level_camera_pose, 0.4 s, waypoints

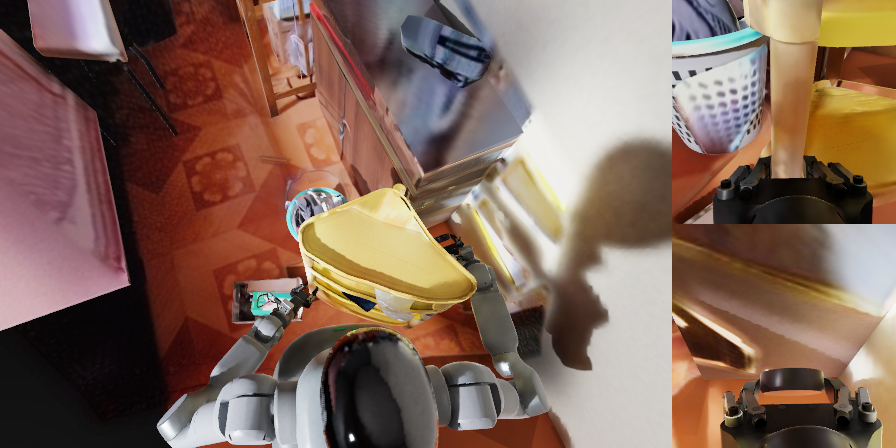R 420 1367 466, -16 69 70, 93 -13 35, 68. L -84 1420 293, 48 59 65, 80 0 -60, 31. Camera 1559, 0 93 36, 100 0 0
R605842366484569570593487535068 L479855323548559565580500440031

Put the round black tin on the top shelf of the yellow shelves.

R600807351471547584594496534063 L479855323548559565580500440000
